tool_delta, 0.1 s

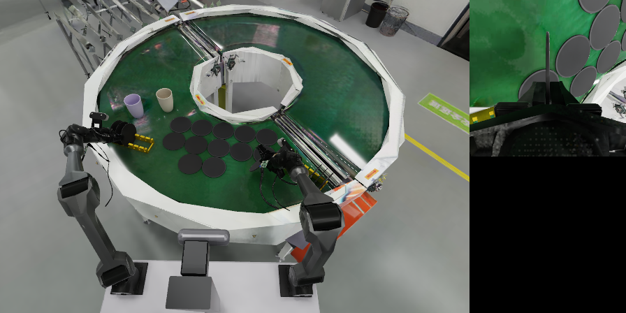R 149 879 572, -28 83 49, -65 -54 54, 4. L -486 873 691, 29 75 60, -95 16 26, 17. Camera 1011, 2 83 56, 100 -3 0

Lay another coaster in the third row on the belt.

R528544527480515505496 L494518499496498508499
